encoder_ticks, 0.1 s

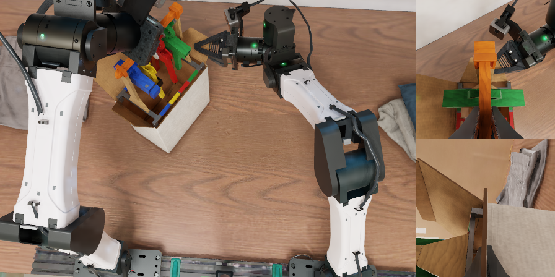R joints 21 133 96 21 -66 66, 482 87 209, 6 99 -11, 17 -12 -98, 3. L joints -6 100 123 -73 21 21, 411 154 377, 56 -39 -73, -55 -83 2, 8. Camera 48 39 921, 29 2 -96, 6 -100 0
2282,3558,3145,2289,1297,2803,3,1985,3191,3447,1217,2282,2285,8

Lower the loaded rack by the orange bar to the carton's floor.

2283,3556,3144,2287,1297,2800,0,1983,3163,3358,1275,2278,2278,0
